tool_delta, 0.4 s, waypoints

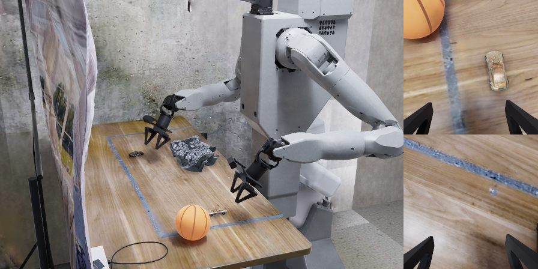R -225 779 2001, -43 78 -44, -70 2 71, 74. L 121 773 1498, -61 79 -8, -12 1 99, 75. Camera 873, 0 34 94, 100 0 0

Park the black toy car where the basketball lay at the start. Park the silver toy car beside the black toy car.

R448620472487496513500 L498563521510496487499
